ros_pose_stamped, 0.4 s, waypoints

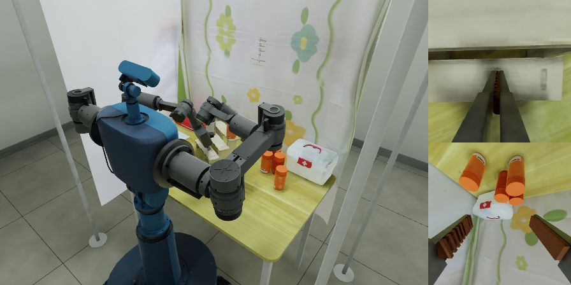R 465 -213 220, 57 -42 -70, 48 87 -13, 68. L 445 69 55, 32 -15 -94, -44 -90 -1, 0. Camera -492 -752 940, 63 53 -56, 64 -77 0
right_pose: {position: {x: 0.4654, y: -0.2131, z: 0.2204}, orientation: {x: 0.206, y: 0.900, z: -0.153, w: 0.353}}
right_gripper: {position: 0.0676}
left_pose: {position: {x: 0.4448, y: 0.0688, z: 0.0551}, orientation: {x: 0.958, y: -0.221, z: 0.176, w: 0.036}}
left_gripper: {position: 0.0000}

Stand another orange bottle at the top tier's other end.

right_pose: {position: {x: 0.4578, y: -0.2916, z: 0.1588}, orientation: {x: 0.413, y: 0.781, z: -0.234, w: 0.405}}
right_gripper: {position: 0.0677}
left_pose: {position: {x: 0.4447, y: 0.0688, z: 0.0552}, orientation: {x: 0.958, y: -0.221, z: 0.177, w: 0.036}}
